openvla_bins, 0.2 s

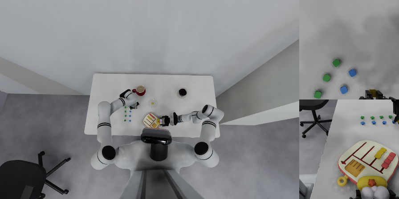R 108 194 1238, -70 21 68, 1 -95 31, 52. L -131 71 1259, 1 30 95, 84 -52 16, 12. Camera 1264, 0 -30 -95

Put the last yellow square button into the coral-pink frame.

128 128 128 128 128 128 191 145 145 119 127 127 121 0
